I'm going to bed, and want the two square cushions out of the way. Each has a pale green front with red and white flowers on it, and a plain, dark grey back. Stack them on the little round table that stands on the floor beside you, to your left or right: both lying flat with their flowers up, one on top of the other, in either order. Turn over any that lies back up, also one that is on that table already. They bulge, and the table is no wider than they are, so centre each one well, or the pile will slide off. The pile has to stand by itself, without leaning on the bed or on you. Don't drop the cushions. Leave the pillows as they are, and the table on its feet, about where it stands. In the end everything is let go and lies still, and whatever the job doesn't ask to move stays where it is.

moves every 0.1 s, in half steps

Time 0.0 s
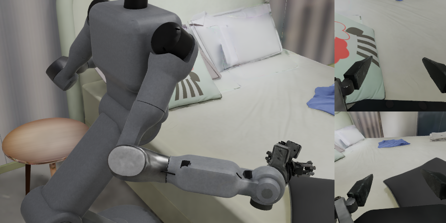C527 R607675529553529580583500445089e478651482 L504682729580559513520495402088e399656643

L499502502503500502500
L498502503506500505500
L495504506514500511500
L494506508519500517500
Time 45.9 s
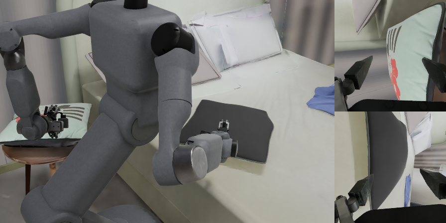C527 R559705609522539590507408538087e510642464 L385719669512539591497592461087e366602602

L566490533504522498500e496500515
L564490534502522497500
L570490537502524497500
L570490534502524497500
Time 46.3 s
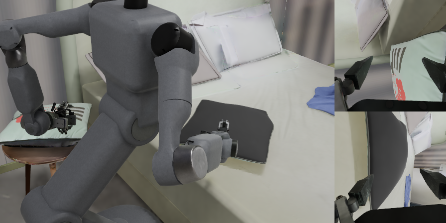C527 R559705609522539590507408538087e510642464 L398717675527537589493593463087e365602607

L570492531505524496500
L572494531505524496500e498510529
L568496530504524495500e499510527
L568494530504524495500
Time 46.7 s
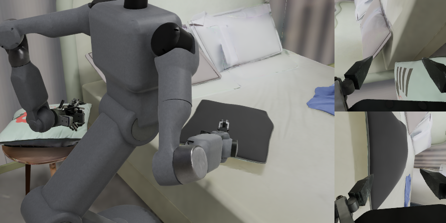C527 R559705609522539590507408538087e510642464 L411716681543534584489594468087e365604613

L570494531505526496500
L569496528504526498500
L570498527504526498500
L573498523504526495500
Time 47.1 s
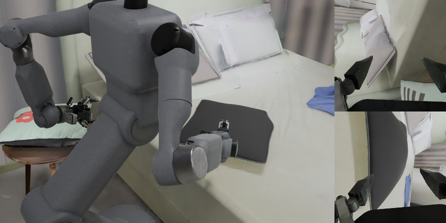C527 R559705609522539590507408538087e510642464 L425715686558531575485595473087e365606623

L573500523504526495500
L571502522504526498500
L573500521504528498500
L571500519504528498500
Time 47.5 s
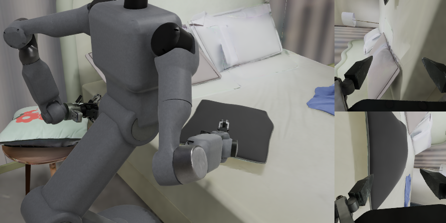C527 R559705609522539590507408538087e510642464 L439715690572527564483596478087e366609632

L569502518504526498500
L571504517504526498500
L573504516504528498500
L572504518504528498500
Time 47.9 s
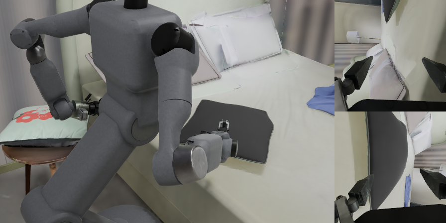C527 R559705609522539590507408538087e510642464 L453716693583525550480597484087e369613642

L572504515504528498500
L572506515506528499500
L573506513506528499500
L573506513504528501500
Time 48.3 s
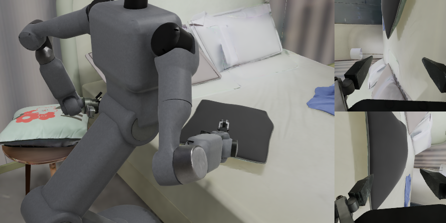C527 R559705609522539590507408538087e510642464 L467717696592523533478597491087e374617652

L571508509504528501500
L573506511504530501500
L571510509503530500500
L573508511504528501500e533532536
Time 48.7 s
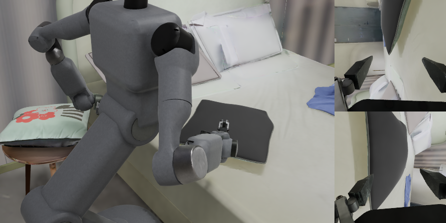C527 R559705609522539590507408538087e510642464 L482719697596523513477597498087e380622660

L571510507503528502500
L572508508503530502500
L571508509503530502500
L572510508502528504500
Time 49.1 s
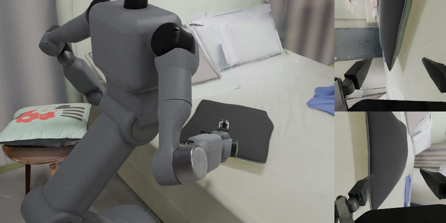C527 R559705609522539590507408538087e510642464 L496722697596525493475597504087e388629667

L570512504501528506500
L566510503502526504500
L545506504502516501500
L536506502499512502500
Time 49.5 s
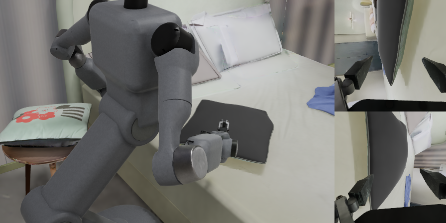C527 R559705609522539590507408538087e510642464 L507723697593528478473596508087e396634672

L532508497499514504500
L536504500500514503500e537506531
L527504501502510501500e534500531
L514504501502508501500
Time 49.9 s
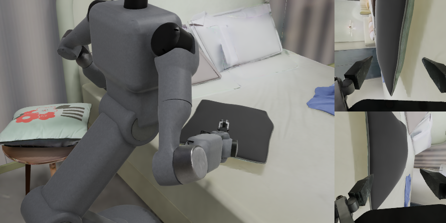C527 R559705609522539590507408538087e510642464 L513725696591529470472596510087e402636676

L512502501499506502500
L513502500499506502500
L516502499500506500500
L514504498500506500500e521494521
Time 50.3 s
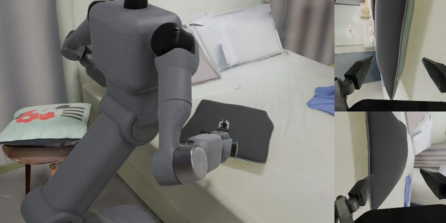C527 R559705609522539590507408538087e510642464 L515725696589530466472596511087e405637678

L514504501499506502500e523490526
L510504500500506503500
L506500502
hold
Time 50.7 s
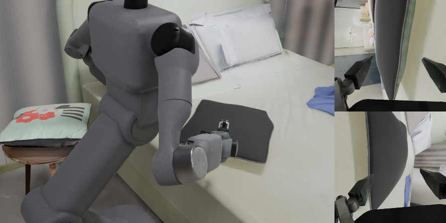C527 R559705609522539590507408538087e510642464 L517725696588530464472595511087e408637681

hold
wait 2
L508502496
L518506493
L543510483
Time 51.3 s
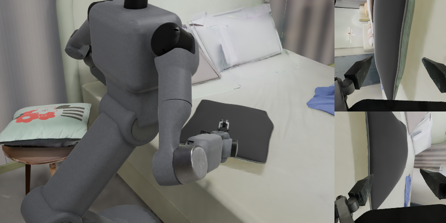C527 R559705609522539590507408538087e510642464 L519727695588531464471595512087e409638681

L561514476
L561512476e532516507
L553506480e530508513
L549508482
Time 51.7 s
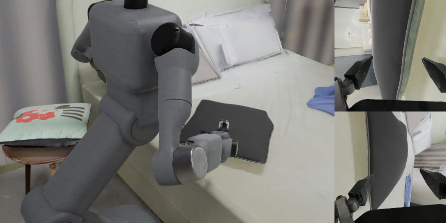C527 R559705609522539590507408538087e510642464 L530730691588531463471595512087e415641681

L547500481500500497494
L545492481500500497494
L530482490500500497477
L522472494499500494480e503486515
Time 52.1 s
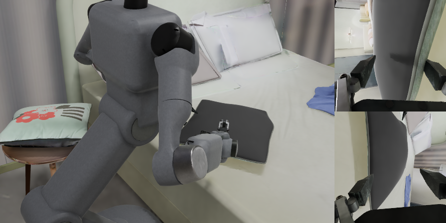C527 R559705609522539590507408538087e510642464 L537728688588530463472595511073e417643681

L515470497498498493467e501480518
L509470495498500496477
L513466493496500495466
L514464495498500493476
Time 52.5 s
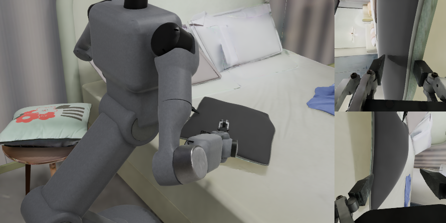C527 R559705609522539590507408538087e510642464 L539724687589527463475596510045e417640684

L514464495498500493464
L514464498498500493465
L513470500498500493460
L510476500498498496460e503484512
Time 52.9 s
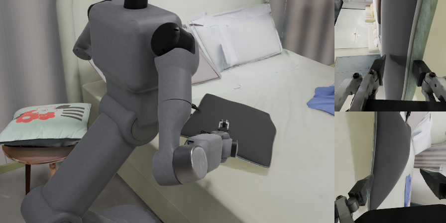C527 R559705609522539590507408538087e510642464 L540720686589525463477597509042e416639684

L509480502498498496460e503486512
L507486500
L506490499
L504492501
L504492501
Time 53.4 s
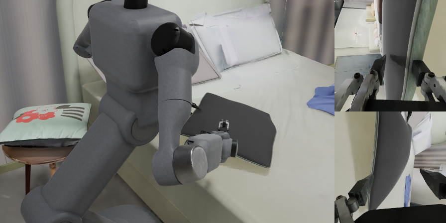C527 R559705609522539590507408538087e510642464 L541718686590524463477597509041e416637686

L504492501
L504494501
L504494501
L503496500
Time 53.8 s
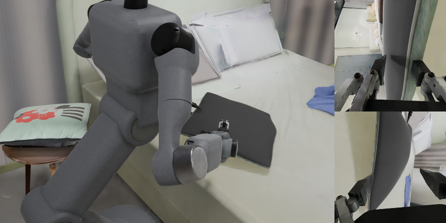C527 R559705609522539590507408538087e510642464 L541718686590524463478597509040e416637686

hold
L502498501500500500514
hold
hold
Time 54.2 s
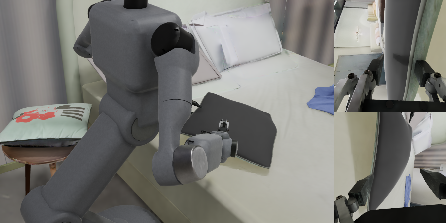C527 R559705609522539590507408538087e510642464 L542717687590523463479597509050e416637686

L497506498502500501495
L497506498500500503491
L497506498500502503492
L496502499
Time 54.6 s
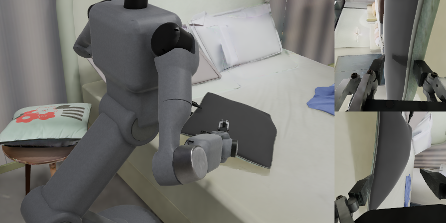C527 R559705609522539590507408538087e510642464 L542717686590523463478597509044e416637686

hold
hold
hold
L496502502500500500540
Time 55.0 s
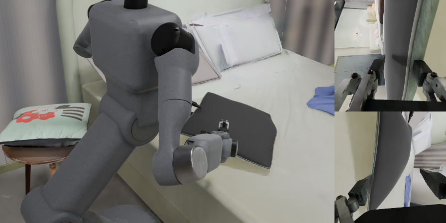C527 R559705609522539590507408538087e510642464 L541717686590524463478597509048e416637686

L493500502500500500540
L492500504500500500518
L492500504
L494500501500500500474
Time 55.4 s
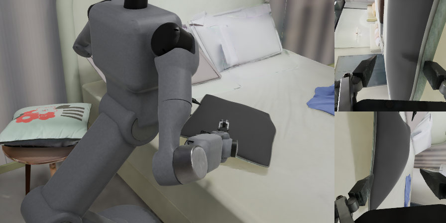C527 R559705609522539590507408538087e510642464 L540717687590524463478597509071e416637686

L497500500500500500478e502492507
L500500497500500500485
L503496500498500499495
L503496500
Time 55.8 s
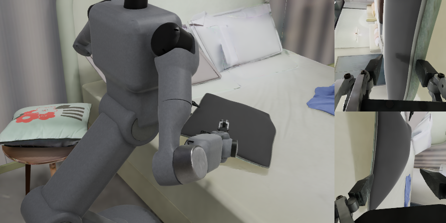C527 R559705609522539590507408538087e510642464 L539717687590524463478597509053e416636687

L503496500
hold
L503498500500500500480
L501498498500500500480
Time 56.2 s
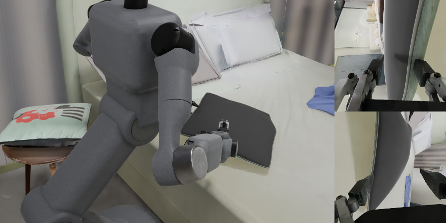C527 R559705609522539590507408538087e510642464 L540717687590524463478597509044e416636687

L501500498500500500485
L501500498500500500494
L500500500500500500494
L500500500500500500494
L500500500500500500474
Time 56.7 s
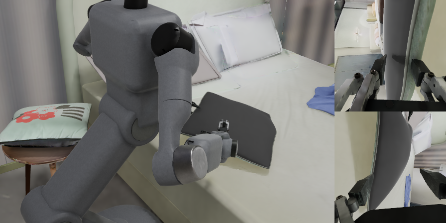C527 R559705609522539590507408538087e510642464 L540717687590524463478597509040e416636687

hold
hold
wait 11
L497506500
L496510502
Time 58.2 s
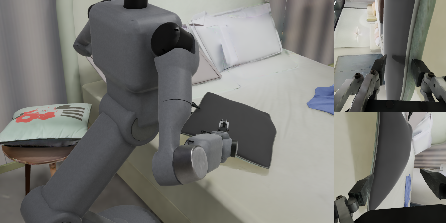C527 R559705609522539590507408538087e510642464 L540717687590523463478597509040e417636687

L493522502502500504490
L489534504502500507490
L484544505504500508517
L479550504505500509517
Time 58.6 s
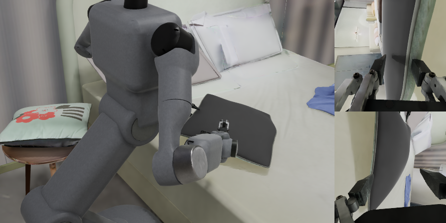C527 R559705609522539590507408538087e510642464 L539722688590525463477597510046e418637686

L480542503504502508514e509498505
L490524503502500504528e511496509
L492520504502500504524
L490520503502500504518
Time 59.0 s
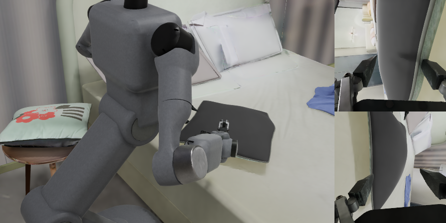C527 R559705609522539590507408538087e510642464 L537726688589528464474596511076e419637687

L492518504502500504505
L493516500
L493518500500502503509
L492520501500502503509
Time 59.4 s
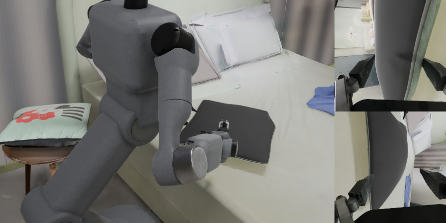C527 R559705609522539590507408538087e510642464 L536728689588529464473596511083e420638687

L493516500502500504507
L493510500
L494504498
L494504501
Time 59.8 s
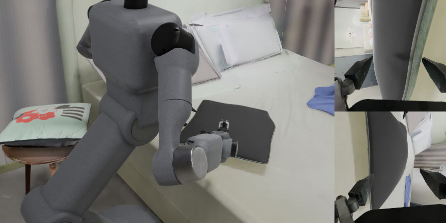C527 R559705609522539590507408538087e510642464 L536729688588530464472595512087e420638687

L494506501
L494506501
L496504502
L497504500
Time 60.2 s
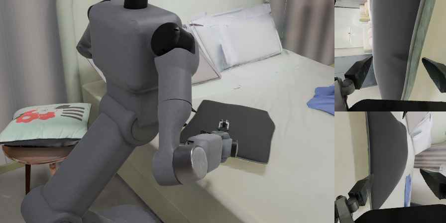C527 R559705609522539590507408538087e510642464 L536730689588531464472595512087e420638687

hold
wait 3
L500496500498500499494
L503492500498500499494
L505484496498500499477
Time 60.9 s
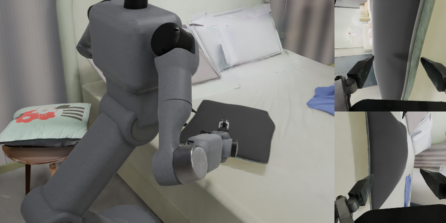C527 R559705609522539590507408538087e510642464 L536729689588530464472595512081e420638687

L508476496498500496480
L508470496496500495466
L508470496496500495476
L511468496498500493466
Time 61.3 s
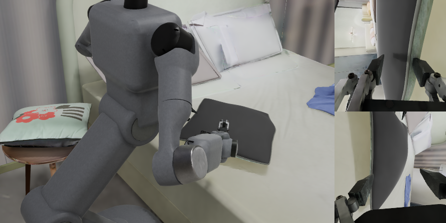C527 R559705609522539590507408538087e510642464 L536725688589528463474596511046e418636687

L512466494498500493476
L512466494496500495466e499484512
L514464495496500495466e500482513
L512470497499500494460
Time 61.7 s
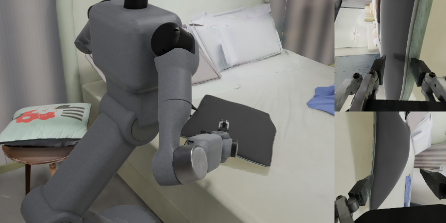C527 R559705609522539590507408538087e510642464 L538720687589526463476597510041e418634689

L510476497499500494460
L508484499498500496460
L506488499
L506488499
L507490500
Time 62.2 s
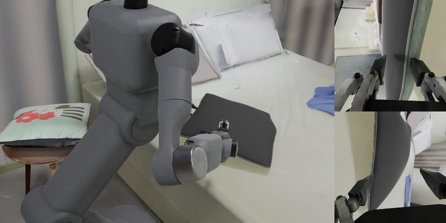C527 R559705609522539590507408538087e510642464 L538719687590525463477597510040e418633689

L507490500
L506492499
L504496498
L503496500
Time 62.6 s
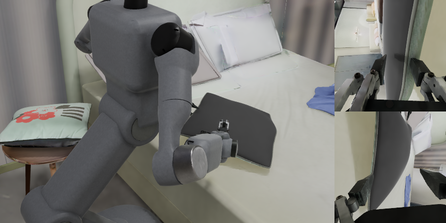C527 R559705609522539590507408538087e510642464 L538718687590524463478597509040e417633689

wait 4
L501490498
L501482498500500503490
L502462501504500505490
L502444501502500507490
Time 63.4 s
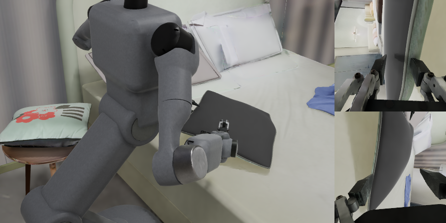C527 R559705609522539590507408538087e510642464 L539713687589527464475596510040e415629691

L504434498504500505490
L506432492504500505490
L508446493
L505460496502502501490
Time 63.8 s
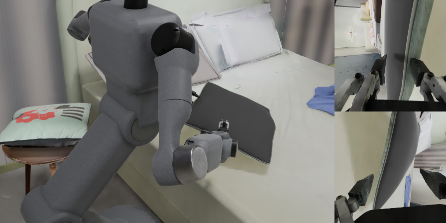C527 R559705609522539590507408538087e510642464 L539703687588531464471595511039e410620693

L504482498
L500492503
L500496503
L500496503
L500496503
L500496503
L500496503
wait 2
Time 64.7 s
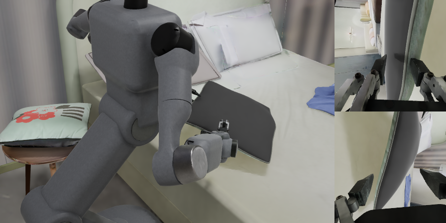C527 R559705609522539590507408538087e510642464 L540701687588532464471595512039e410618693

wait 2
L503488500
L503476500500500503490
L504446498504500508490
L505422496505500509490
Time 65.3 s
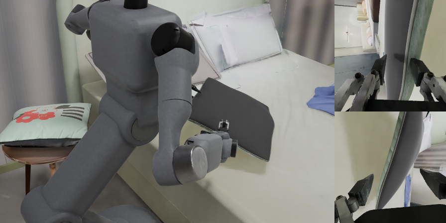C527 R559705609522539590507408538087e510642464 L540695687587536465466593513039e407612694

L510394493505502509490
L511382489506502512490
L507376488507502513490
L503378487507500513490
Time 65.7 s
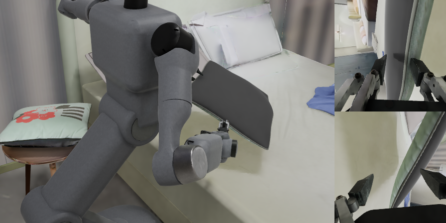C527 R559705609522539590507408538087e510642464 L541673687583546468457589516039e401594693

L487386490507494518490
L474392495509488522490
L459400501510484523490
L449406501510482526490
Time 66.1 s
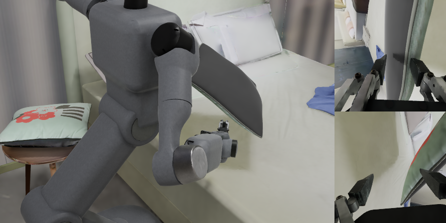C527 R559705609522539590507408538087e510642464 L534652688577560479441580513039e394575686

L442416506510480530490e469384438
L441416508510478530490e477392434
L439426511508480532490
L437430512506480532490
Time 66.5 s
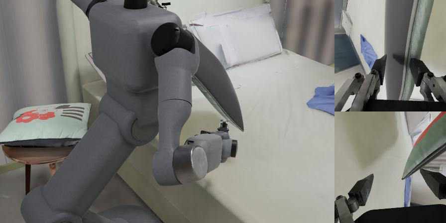C527 R559705609522539590507408538087e510642464 L522636689563577492423564505039e390555674

L440432519506482532490
L440436525506482532490
L441446528504482534490
L438452531504482534490
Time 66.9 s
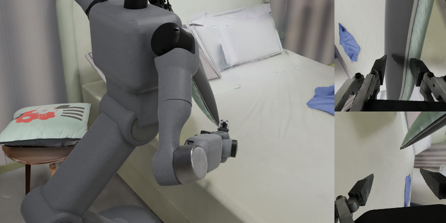C527 R559705609522539590507408538087e510642464 L510624691544590500410544495039e391543666

L437460530502484534490
L436466531500486536490
L436476531498488536490
L434482533496488538490
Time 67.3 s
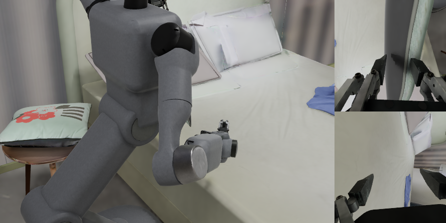C527 R559705609522539590507408538087e510642464 L498619695520598501403520487039e398531661

L432492529495490539490
L432500529497492540490
L430510525495496542490e584436486
L429516523494498541490e596434483
